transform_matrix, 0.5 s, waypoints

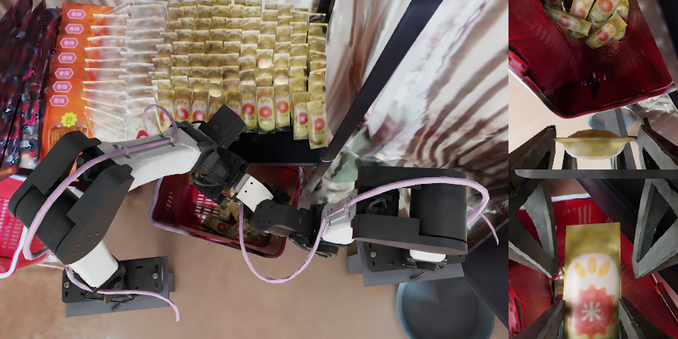R 155 26 -9, 54 56 -63, 76 -64 7, 34. L 180 53 -3, -15 -29 -94, 75 -65 8, 56. Camera -25 25 840, 27 -3 -96, -10 -100 0
right matrix: 0.363 0.761 0.538 0.155 0.516 -0.645 0.564 0.026 0.776 0.074 -0.627 -0.009; gripper: 0.034
left matrix: 0.640 0.753 -0.154 0.180 0.698 -0.654 -0.293 0.053 -0.321 0.080 -0.944 -0.003; gripper: 0.056

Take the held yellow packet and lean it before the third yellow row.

right matrix: 0.363 0.759 0.540 0.154 0.517 -0.646 0.562 0.026 0.775 0.075 -0.627 -0.009; gripper: 0.032
left matrix: 0.634 0.755 -0.167 0.178 0.704 -0.653 -0.279 0.054 -0.320 0.060 -0.946 -0.012; gripper: 0.046
